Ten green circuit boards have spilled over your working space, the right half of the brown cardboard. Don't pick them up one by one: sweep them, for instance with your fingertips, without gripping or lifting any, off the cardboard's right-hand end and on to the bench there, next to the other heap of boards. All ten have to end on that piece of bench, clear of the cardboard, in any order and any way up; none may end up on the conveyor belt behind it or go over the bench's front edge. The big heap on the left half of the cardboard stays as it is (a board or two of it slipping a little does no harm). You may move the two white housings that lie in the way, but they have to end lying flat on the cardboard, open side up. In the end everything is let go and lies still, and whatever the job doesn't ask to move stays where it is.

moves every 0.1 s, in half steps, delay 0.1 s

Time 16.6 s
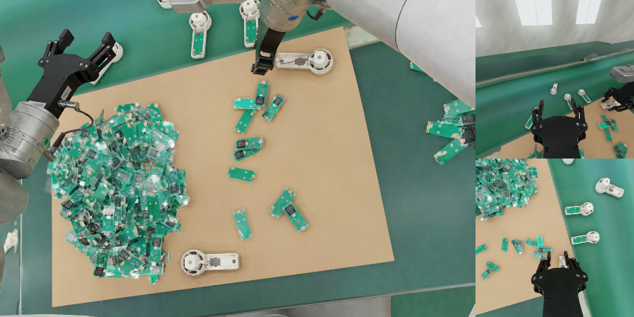C567 R456657336456589507509497600030e533572272 L402626339523529593597497477070e371613200

R380550461504484520500
R429568473503490514500e455556490
R472572483501494510500e466550485
R497554492
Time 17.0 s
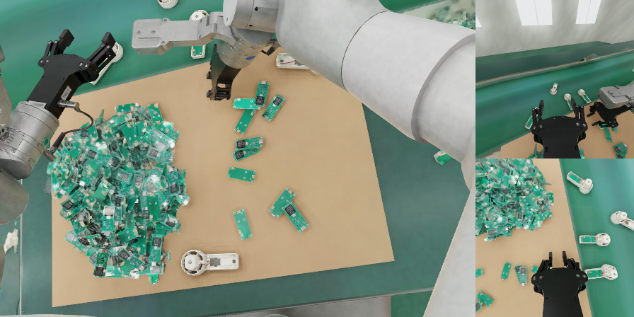C567 R438666331445583506500493600026e525580272 L402626339523529593597497477070e371613200

R501534494
R500514498
R502506498
hold
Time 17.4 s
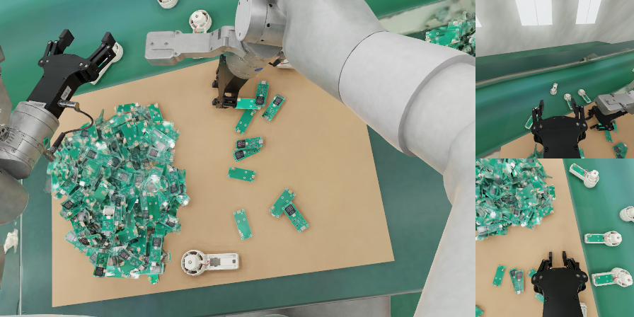C567 R438672330444582505501494600026e522584271 L402626339523529593597497477070e371613200

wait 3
R500504498
R500506500
R500506500
R502506498
R504506498
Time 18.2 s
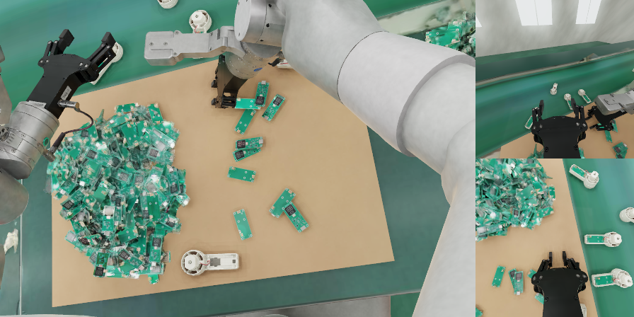C567 R437672331443582505500494600026e523584270 L402626339523529593597497477070e371613200

R504506498
R504506498
R504506498
R504506498
R504506498
R522504498498516498500
R542504496498532498500
R569506487498550500500
R581506480498560500500
